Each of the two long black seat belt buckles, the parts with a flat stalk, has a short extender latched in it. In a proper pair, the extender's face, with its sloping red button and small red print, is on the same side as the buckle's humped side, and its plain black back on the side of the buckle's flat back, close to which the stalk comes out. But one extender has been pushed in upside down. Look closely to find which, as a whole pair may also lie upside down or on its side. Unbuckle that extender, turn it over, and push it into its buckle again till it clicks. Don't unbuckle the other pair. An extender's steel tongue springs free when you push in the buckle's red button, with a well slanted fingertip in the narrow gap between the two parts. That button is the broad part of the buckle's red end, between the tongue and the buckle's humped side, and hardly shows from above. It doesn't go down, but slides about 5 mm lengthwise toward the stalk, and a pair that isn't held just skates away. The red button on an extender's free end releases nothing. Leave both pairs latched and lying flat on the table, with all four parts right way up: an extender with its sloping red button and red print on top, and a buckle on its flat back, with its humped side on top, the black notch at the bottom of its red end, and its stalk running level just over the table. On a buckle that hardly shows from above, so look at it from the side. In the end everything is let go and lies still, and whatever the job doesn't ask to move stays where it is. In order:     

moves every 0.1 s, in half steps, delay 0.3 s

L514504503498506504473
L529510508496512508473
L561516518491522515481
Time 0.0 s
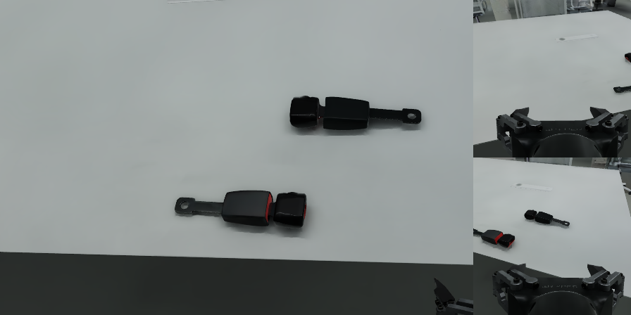C555 R539672323484560579598500519102e521630179 L368670343526557578594501467102e355623195

L586524525487532519495e383488583
L614526531485542525500e353486633
L624538531482548531500
L632534532484550531500
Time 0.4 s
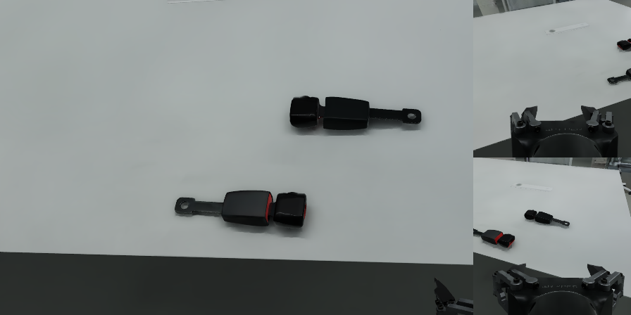C555 R539672323484560579598500519102e521630179 L378674346531564570588508454075e341620209

L628548529480554535500e375330874
L622552527486558531500e462394819
L562544524486538531500e499392753
L513536523488522535500e508374714
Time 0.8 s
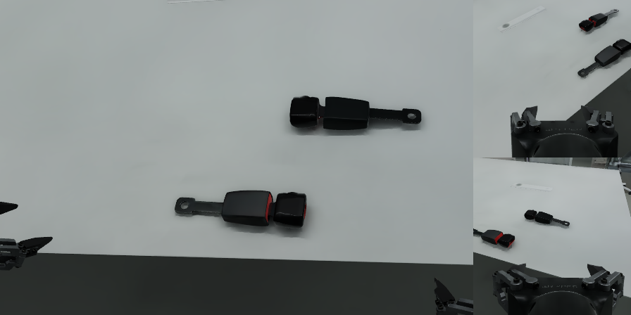C555 R539672323484560579598500519102e521630179 L405679352540576552568514428075e313608247

L524548539483534549500e559324791
L547564551480546561500e635264861
L566574572478562577500e712238900
L569590590479578595500e797194919
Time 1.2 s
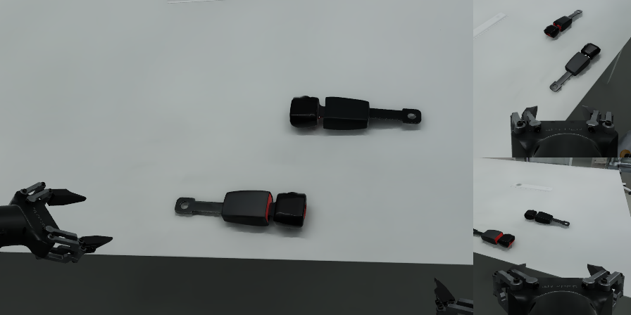C555 R539672323484560579598500519102e521630179 L424682352548578542555511417075e313605279

L553598619487590613500e874158905
L519604653497596624500e925144852
L480598702512594630500e956156768
L444572740525572617500e918202658
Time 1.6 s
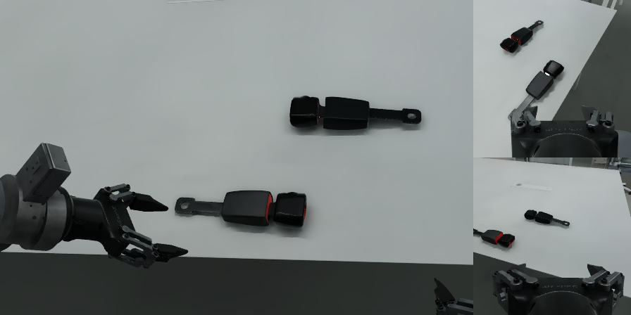C555 R539672323484560579598500519102e521630179 L458686343559579514531493405075e333600312

L454526743529550588500e842292562
L480488677523524549500e705392504
L503488582513504513500
L489506513
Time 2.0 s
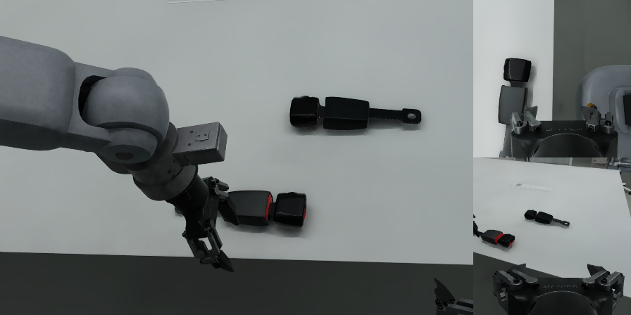C555 R539672323484560579598500519102e521630179 L462702359510599494484496401075e379573346

hold
hold
hold
L502512500
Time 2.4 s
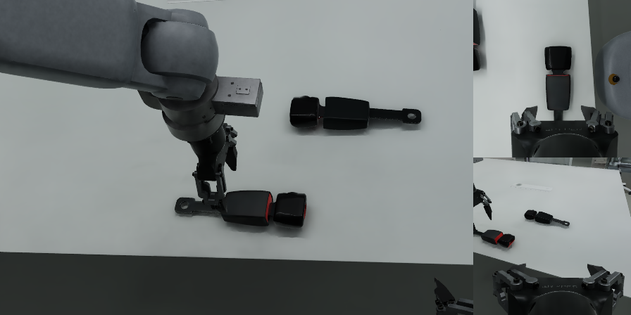C555 R539672323484560579598500519102e521630179 L463701370504600500482500402075e399563346

L502522500
L500538500
L502546502
L502548500
L502544502
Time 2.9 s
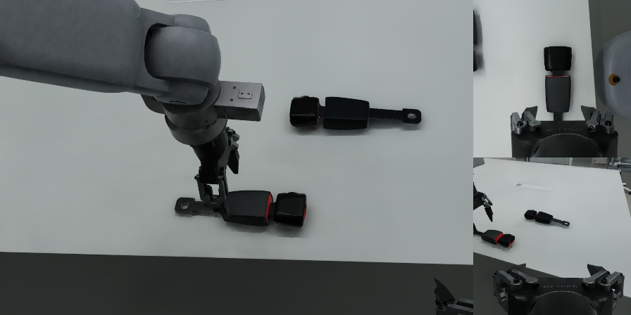C555 R539672323484560579598500519102e521630179 L463704370504600499482500402075e400566347

L500530502
L498516502
L500506502
hold
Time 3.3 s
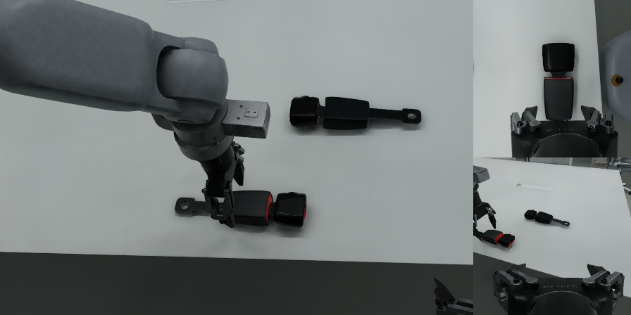C555 R539672323484560579598500519102e521630179 L464713369504600499482500402075e402571348

hold
hold
R486502509498502504460 L500500500500500500460
R475506517494506508460 L500500500500500500460
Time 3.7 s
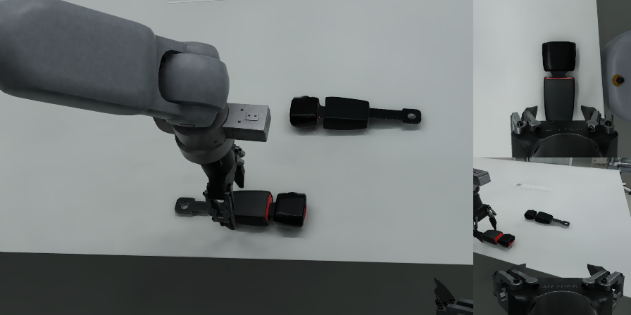C555 R539672323484560579598500519102e521630179 L464714370504600499482500402075e402572348

R444506537491510519460e539514522 L500500500500500500460
R421508551489514525460e626468525 L500500500500500500460
R395514562484514529468 L500496500500500500460
R377528563476516535481e683486608 L500492500500500500460
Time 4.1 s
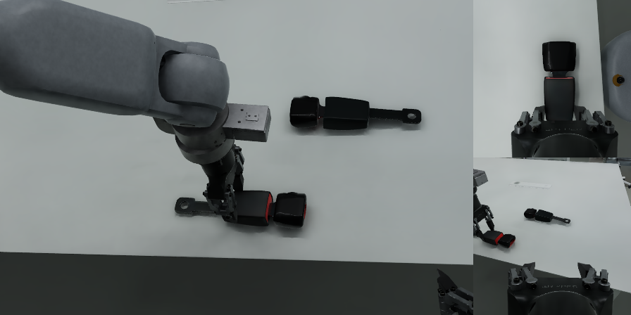C555 R535674327485562577599508512061e528631183 L464714370504600499482500402048e402572348

R364532570474520540494e621552643 L494480508500506500490
R360532574474522540500e547606656 L487470515500510500490
R358526578476520541500e479634653 L466466540500526500490
R369516584480520539500 L449468557500540500490
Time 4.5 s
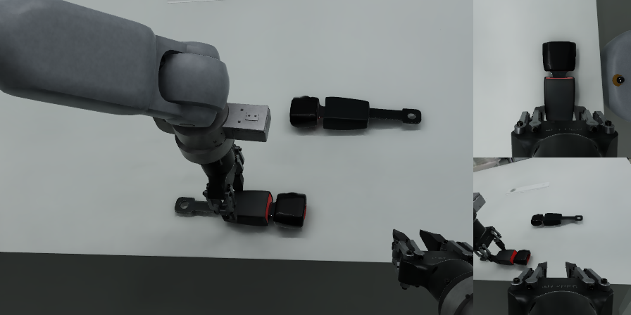C555 R516677339481566572595531496030e547634198 L463712370504600499480500402048e402571348

R377514583482522539500 L427480588502552502490
R377514581482522539500e423578623 L416490601502562502490e452518505
R378518579482522539500e437554618 L416502599504558502490e442538509
R384522577480520535500 L431508586502548498490
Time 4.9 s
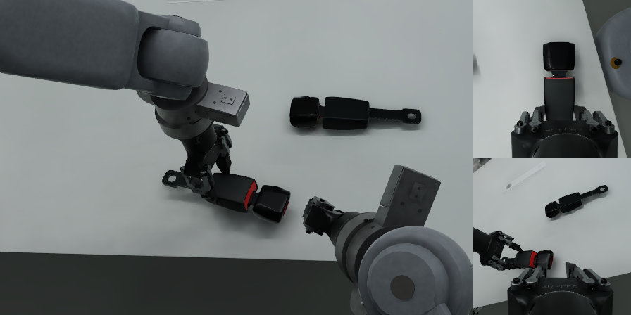C555 R490683354473572564580554474030e542655225 L455707379504600497451499413048e400567347

R384526573480520535500 L459512558500534498490
R388526575482520535500e429522588 L467516546502522500490
R404538568486516527500e462508578 L481516525500510500490e478536503
R424546567489510517500 L493512510e474534502
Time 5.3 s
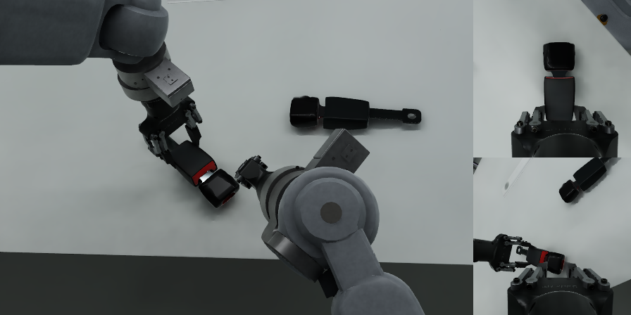C555 R466687370464571560557568454030e526666245 L440709396502600497422500437048e393572348

R443550551492504508500 L504504504
R458548542496502504500e503494548 L504498504
R478538527e530490540 L500498504
R491528517 Le482510499
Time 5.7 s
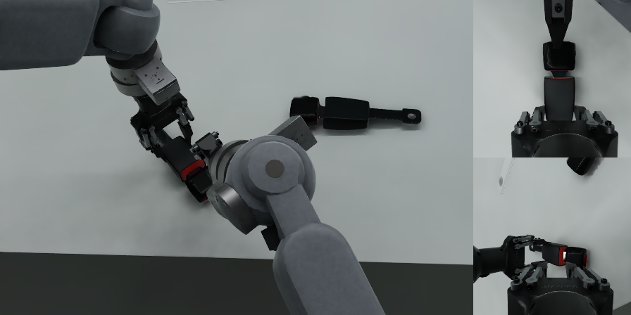C555 R450694383458570558542571444030e517668259 L438712398502600497419500441048e391578349

R496514506 Le482510499
R498504502e512496507
Re512496507
hold
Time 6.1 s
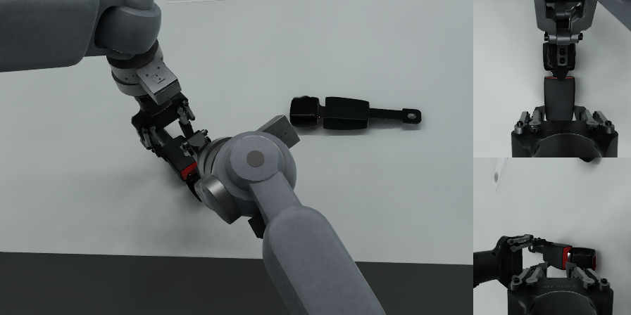C555 R447700387458571557542571443030e519667264 L438712399502600497419500441048e390579349

hold
hold
hold
hold
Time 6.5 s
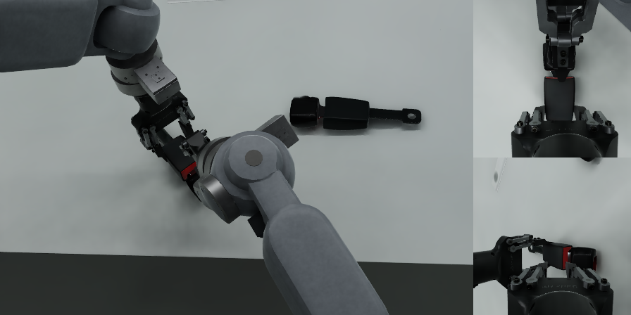C555 R446700387458570557542571443030e520666265 L438712399502600497419500441048e390579348

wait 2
R498506502
R496512504
R493520510e521490523
R489522515e526488533
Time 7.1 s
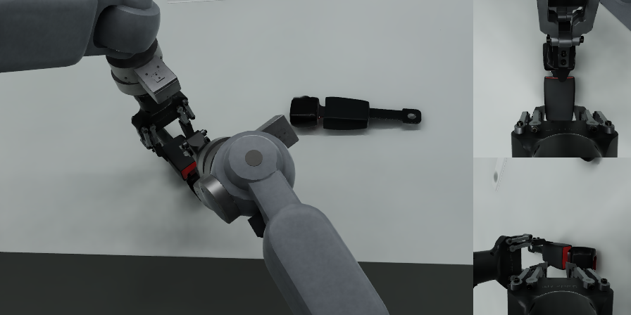C555 R446700387458570557542571443030e521666266 L438712399502600497420500441048e389579348

R493522516
R489520515
R487512515
R485506513e514488531
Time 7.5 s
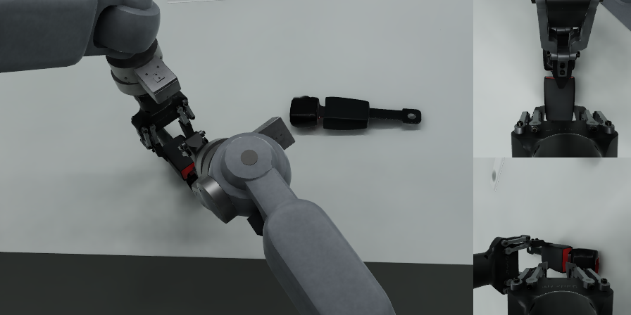C555 R445704390458570557542571443030e523665270 L438712399502600497420500441048e389579348

R489500511e522486533
R494500508 L508498494
R496500506 L510498493
L508500494
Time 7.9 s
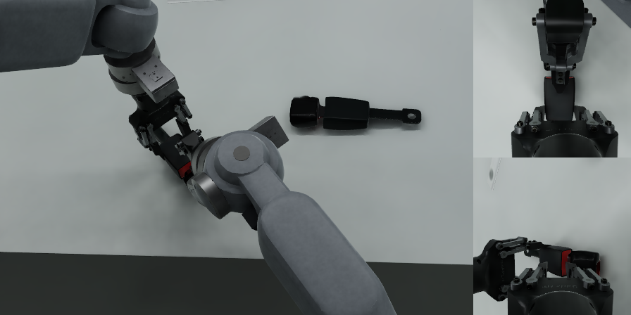C555 R443706392458571557542571443030e524664273 L436712400501600498420500440048e389579348

R500500498 L506500496
R502498496 L506500496
R509492485e530490502 L506500496
R515488477e540490496
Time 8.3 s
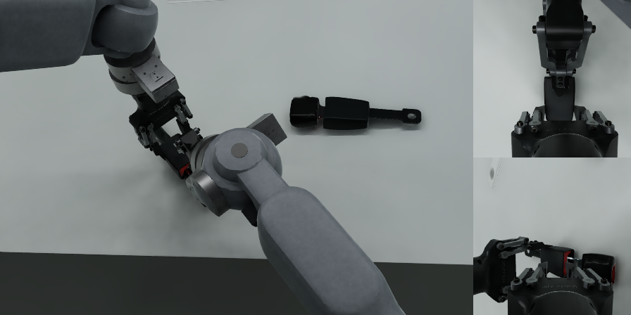C555 R442706393458571557542571443030e526663275 L437712399502600498420500440048e389579348

R520472471
R520458465 L492500506
R518464471 L490500509
R513472481 L492500506
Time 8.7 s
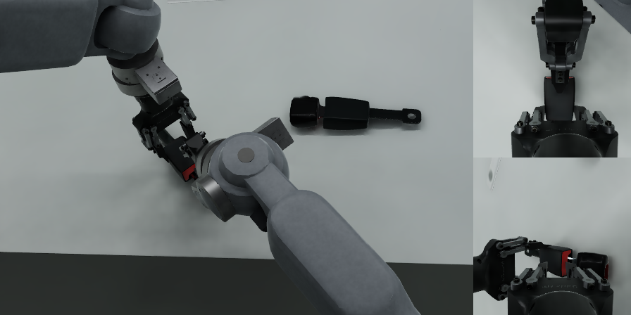C555 R445704389458571557542571443030e531661273 L439712398503600496419500441048e389579348

R505486490 L492500504
R502494496 L494500502
L496500502
hold
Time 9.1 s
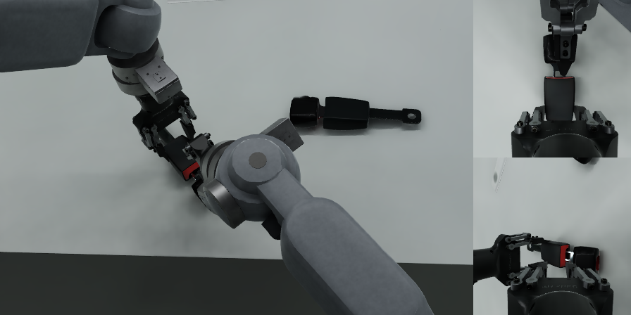C555 R448698385458570557542571443030e535661271 L439712398503600497419500441048e389579348

hold
hold
R504500496508494492539
R508500492515488487539
R511500479531474474528
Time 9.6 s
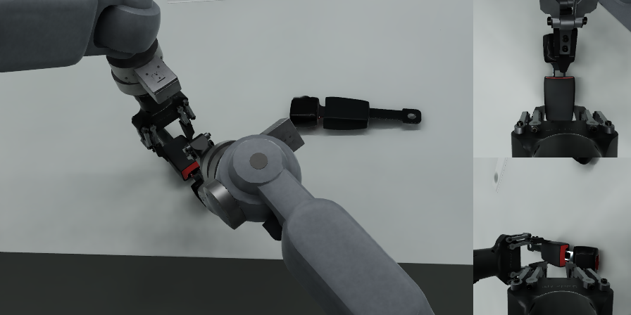C555 R448698384458570557542571443030e536660270 L438712399502600497420500441048e389579348

R516500471544466463510
R520506459554456457500
R519512453561450450500
R523528453563448446500e572458460
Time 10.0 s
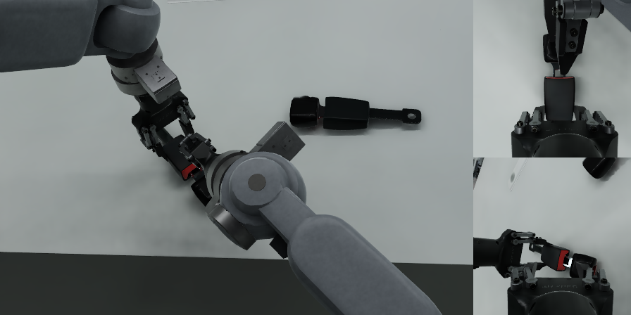C555 R452697383461564566562572467068e544657267 L438712399502600497420500441048e389579348

R519536453561448446500e556462467
R520552461557454449500
R518558469555456451500
R507556490542464460500
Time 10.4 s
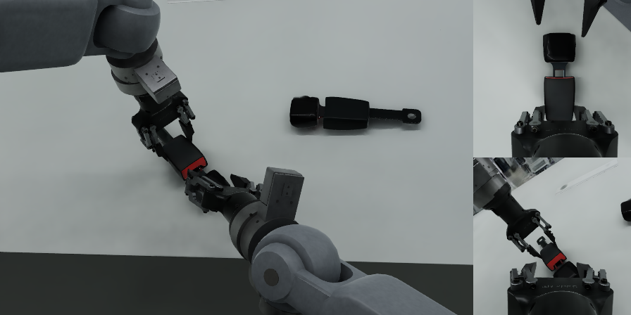C555 R456698376454543577586544526069e557649261 L438712399502600497420500441048e389579348

R501550510532474470500
R482534531519486485500
R470534538506494494500
R470518536e461528522
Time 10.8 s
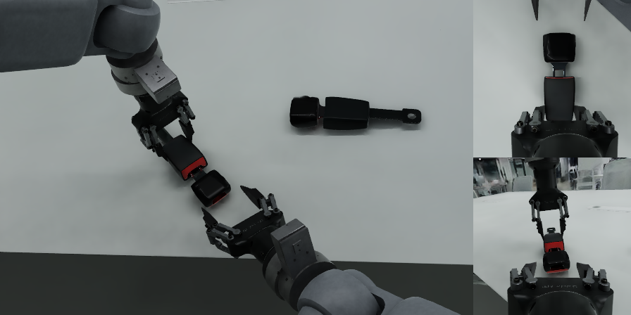C555 R457706373444531577582504557069e561646262 L438712399502600497420500441048e389579348

R478514531e467522514
R487510521
R491506511
R496502506
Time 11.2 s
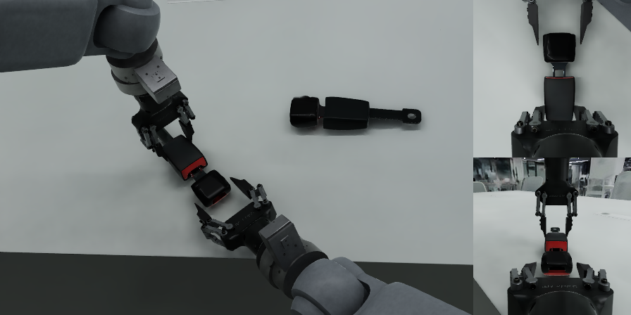C555 R452711380443530577580501559069e556649266 L438712399502600497420500441048e389579348

R496500504
hold
R496498502
hold
